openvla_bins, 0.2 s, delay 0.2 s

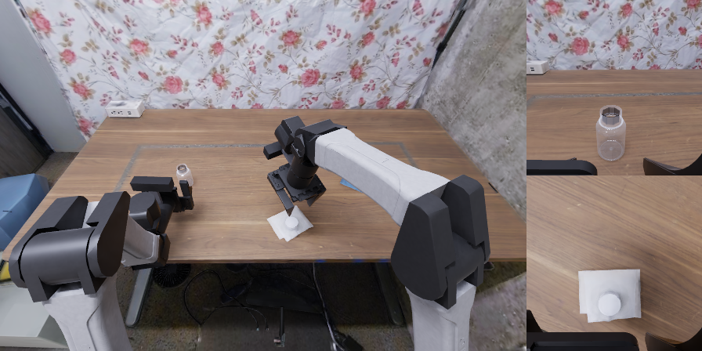R 96 85 647, -9 48 87, 88 -37 29, 62. L -259 42 748, 3 -67 74, 100 3 -1, 74. Camera 627, 1 -69 -73

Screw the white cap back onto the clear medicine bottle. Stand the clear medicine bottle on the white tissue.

128 128 129 127 127 128 210 128 128 128 128 128 128 253
